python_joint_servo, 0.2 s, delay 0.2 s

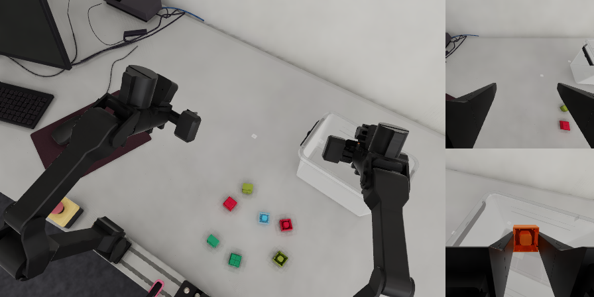R joints 16 117 103 -31 0 0, 542 -144 218, 68 19 -71, 27 -96 0, 26. L joints -1 69 73 -44 1 -1, 351 282 320, 76 -3 -65, -3 -100 2, 86. Camera 53 -29 935, 37 23 -90, 53 -85 0
right.servo_j([0.272, 2.041, 1.798, -0.537, 0.001, -0.004])
right.gripper.move(0.026)
left.servo_j([-0.021, 1.210, 1.280, -0.773, 0.018, -0.011])
left.gripper.move(0.086)

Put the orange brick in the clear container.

right.servo_j([0.272, 2.042, 1.801, -0.540, 0.002, -0.004])
right.gripper.move(0.054)
